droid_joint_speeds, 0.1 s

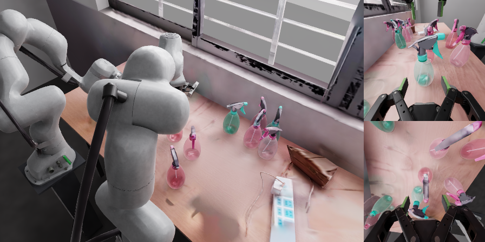R joints 3 7 32 -119 -3 124 107, 462 16 218, -2 0 -100, -93 -35 2, 87. L joints 84 52 -68 -142 -33 143 134, 459 189 105, 12 -93 -35, -99 -12 -1, 88. Camera -140 -617 1049, 50 47 -73, 69 -73 0

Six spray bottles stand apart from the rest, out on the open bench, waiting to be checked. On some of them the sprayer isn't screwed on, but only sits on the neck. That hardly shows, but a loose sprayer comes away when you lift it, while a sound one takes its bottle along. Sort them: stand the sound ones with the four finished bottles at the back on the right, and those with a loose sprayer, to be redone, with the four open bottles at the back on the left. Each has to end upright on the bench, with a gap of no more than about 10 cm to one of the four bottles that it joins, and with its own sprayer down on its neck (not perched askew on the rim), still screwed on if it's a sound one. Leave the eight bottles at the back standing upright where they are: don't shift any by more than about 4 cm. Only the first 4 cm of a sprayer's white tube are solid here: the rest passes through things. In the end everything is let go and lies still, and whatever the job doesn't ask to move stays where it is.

[0.01, 0.03, 0.00, 0.06, -0.03, -0.07, 0.00, 0.00, 0.01, 0.00, -0.01, -0.01, 0.01, 0.00, -0.01, 0.00]
